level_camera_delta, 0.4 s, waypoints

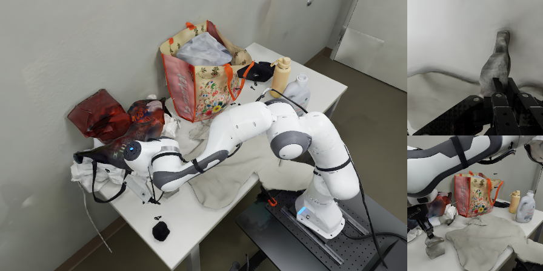R -160 1062 633, 20 96 21, -73 0 68, 9. Camera 1218, 0 76 65, 100 0 0

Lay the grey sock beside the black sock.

R585584400497500502491
